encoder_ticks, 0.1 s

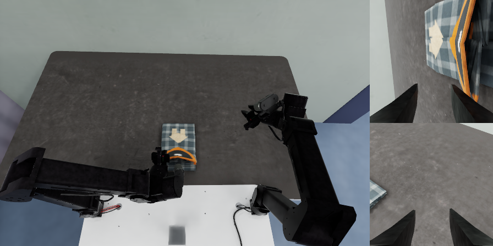R joints -11 61 48 -30 -36 -31, 316 -267 189, 66 45 -59, 56 -83 -1, 36. L joints -86 79 43 -31 -56 24, 160 45 121, 81 -17 -56, -56 5 -83, 35. Camera -98 -17 832, 49 -2 -87, -1 -100 1
1927,2746,2595,1702,1641,1699,36,1071,2947,2542,1694,1407,2319,35

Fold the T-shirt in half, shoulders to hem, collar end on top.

1927,2746,2595,1702,1641,1699,36,1001,2921,2664,1419,1384,2183,36
